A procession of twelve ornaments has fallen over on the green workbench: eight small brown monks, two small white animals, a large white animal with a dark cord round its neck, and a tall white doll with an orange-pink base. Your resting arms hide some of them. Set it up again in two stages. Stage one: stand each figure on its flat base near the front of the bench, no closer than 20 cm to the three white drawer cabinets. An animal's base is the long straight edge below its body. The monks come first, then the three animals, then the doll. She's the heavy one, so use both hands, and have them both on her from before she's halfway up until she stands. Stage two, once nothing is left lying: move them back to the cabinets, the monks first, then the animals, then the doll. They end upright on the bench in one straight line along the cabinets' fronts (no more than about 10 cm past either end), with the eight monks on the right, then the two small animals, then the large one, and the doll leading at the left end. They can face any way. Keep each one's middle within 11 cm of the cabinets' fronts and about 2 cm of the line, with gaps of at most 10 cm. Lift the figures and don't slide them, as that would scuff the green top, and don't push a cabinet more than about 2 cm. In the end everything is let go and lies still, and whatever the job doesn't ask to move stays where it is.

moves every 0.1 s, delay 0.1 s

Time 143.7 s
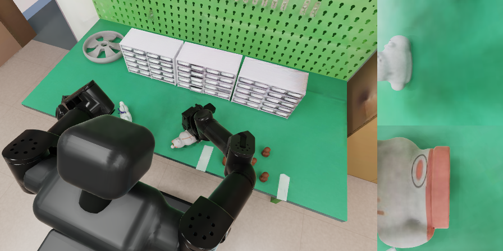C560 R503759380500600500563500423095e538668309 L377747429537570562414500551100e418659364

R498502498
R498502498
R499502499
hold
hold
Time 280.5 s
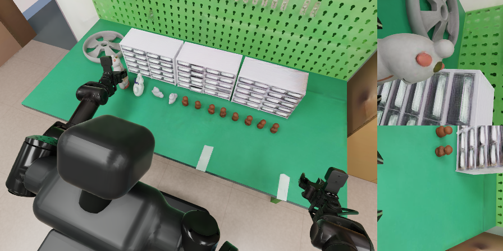C560 R619714313527565571593500464053e568625214 L399729474501541591600500499078e378692341

L499503499
L499502500
L499502500
L499497493
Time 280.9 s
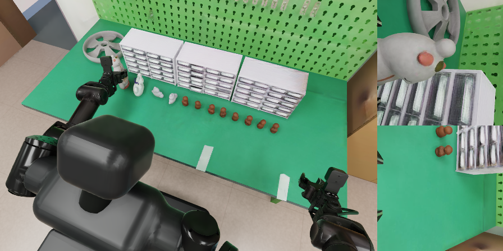C560 R619714313527565571593500464053e568625214 L399730474501542591600500499079e377693339

L500493485
L498486473
L498483464
L493482456
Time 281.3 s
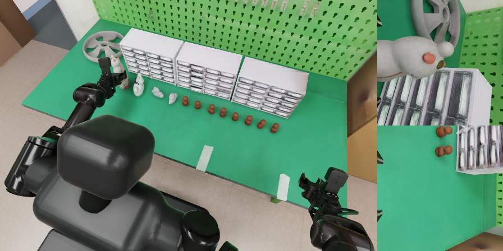C560 R619714313527565571593500464053e568625214 L399724464501542591600499499079e371695332

L489483452
L481488446
L477492441
L475503439
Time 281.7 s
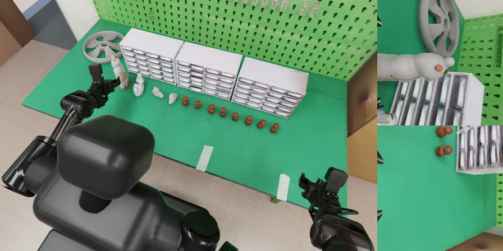C560 R619714313527565571593500464053e568625214 L393718443502542591600499499079e360697315

L475510440
L480514452
L486514463e494498460
L493508481e500500479
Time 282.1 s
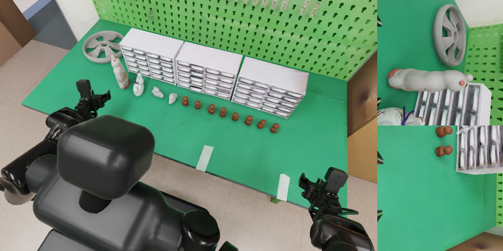C560 R619714313527565571593500464053e568625214 L385721424501542591600500499079e352696297

L497504493
hold
hold
hold
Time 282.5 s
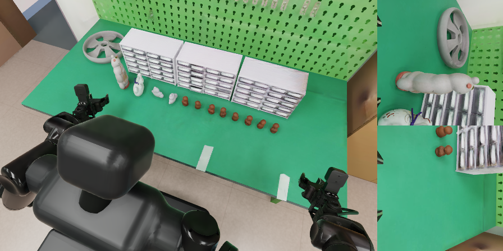C560 R619714313527565571593500464053e568625214 L385722422501542591600500499079e352696293

hold
hold
hold
hold
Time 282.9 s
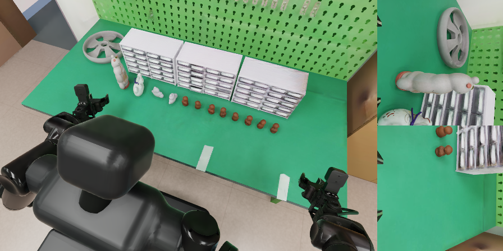C560 R619714313527565571593500464053e568625214 L385722422501542591600500499079e352696293

hold
hold
hold
hold
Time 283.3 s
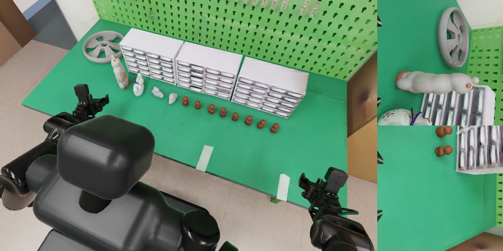C560 R619714313527565571593500464053e568625214 L385722422501542591600500499079e352696293

hold
hold
hold
hold
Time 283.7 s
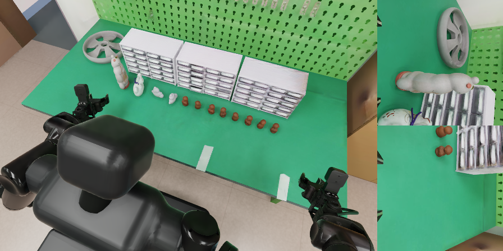C560 R619714313527565571593500464053e568625214 L385722422501542591600500499079e352696293

done
